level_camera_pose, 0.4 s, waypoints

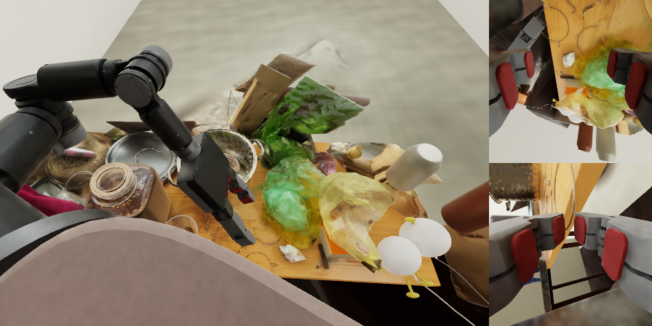R 37 795 87, -64 34 69, 23 94 -25, 21. L 15 607 220, 45 87 -20, 7 19 98, 106. Base. Head 29 56. Camera 793, 1 83 55, 100 -1 0
R509699272436534569523594475021 L504652305545587480507519598106 B500500500 E500500

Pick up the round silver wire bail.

R509698272436534569523594476024
